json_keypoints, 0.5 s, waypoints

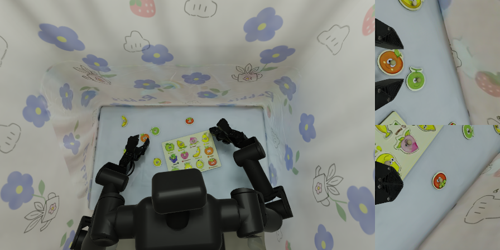R 420 -192 78, 44 49 -75, 75 -66 1, 0. L 385 200 72, 71 -24 -66, -36 -93 -6, 51. Camera 63 -28 1338, 30 -2 -96, -4 -100 1
{"right": {"points": [367.3, -250.8, 168.1, 412.7, -185.0, 78.1, 427.7, -198.2, 78.2]}, "left": {"points": [299.2, 228.1, 151.0, 372.0, 167.0, 69.7, 397.6, 232.8, 73.8]}}

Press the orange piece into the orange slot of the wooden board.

{"right": {"points": [375.0, -241.7, 159.1, 415.9, -175.2, 67.4, 431.5, -187.8, 67.5]}, "left": {"points": [315.4, 227.0, 146.6, 381.8, 165.8, 60.2, 409.4, 229.9, 64.3]}}
